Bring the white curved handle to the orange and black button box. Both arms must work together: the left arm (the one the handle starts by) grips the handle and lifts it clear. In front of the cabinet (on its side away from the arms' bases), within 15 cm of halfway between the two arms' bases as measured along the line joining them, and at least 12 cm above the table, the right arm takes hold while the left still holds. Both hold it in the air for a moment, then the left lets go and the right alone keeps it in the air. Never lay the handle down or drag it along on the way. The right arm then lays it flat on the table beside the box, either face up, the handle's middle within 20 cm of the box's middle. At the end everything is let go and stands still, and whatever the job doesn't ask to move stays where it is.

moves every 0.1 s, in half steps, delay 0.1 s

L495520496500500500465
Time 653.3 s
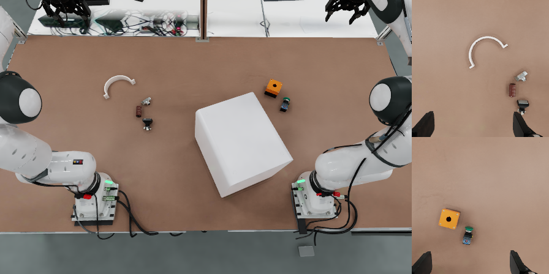C567 R636665448502600505599499484090e635617328 L376665436496600497600504508089e373617321

L490538493503502500465
L482564489507502500466
L474582482512504499483
L472578471512506499500
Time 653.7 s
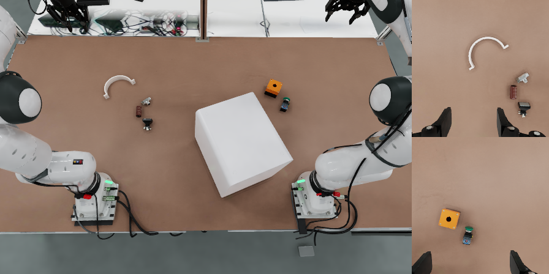C567 R636665448502600505599499484090e635617328 L374673438496600498600504508054e373616320

L470576460513506498500
L474574457515508497500
L475578456518508497500
L476582458516508495500
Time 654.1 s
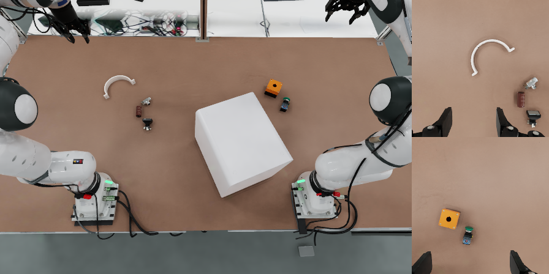C567 R636665448502600505599499484090e635617328 L370684436496600502600504506054e373615315

L478586457516508495500
L478584459516506495500
L478582464516506495500
L478582464518508497500
